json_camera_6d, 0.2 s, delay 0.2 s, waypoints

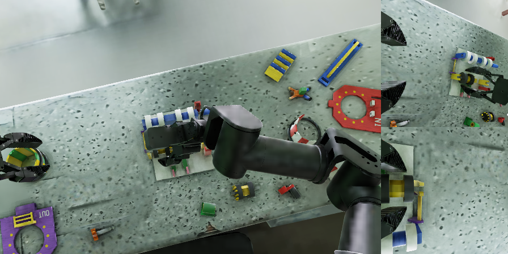R -82 62 997, -51 24 82, -19 -97 16, 54. L -352 68 827, 52 3 85, 41 87 -28, 55. Camera 1018, 0 -31 -95
{"right": {"position": [-0.082, 0.062, 0.997], "rotation": [-0.837, 0.075, -0.542, -0.192, -0.968, 0.164], "gripper": 0.054}, "left": {"position": [-0.352, 0.068, 0.827], "rotation": [0.748, -0.495, -0.442, 0.406, 0.868, -0.285], "gripper": 0.055}}

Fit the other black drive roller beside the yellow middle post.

{"right": {"position": [-0.059, 0.053, 0.962], "rotation": [-0.841, 0.084, -0.534, -0.192, -0.970, 0.149], "gripper": 0.062}, "left": {"position": [-0.351, 0.068, 0.827], "rotation": [0.748, -0.496, -0.441, 0.407, 0.868, -0.285], "gripper": 0.056}}
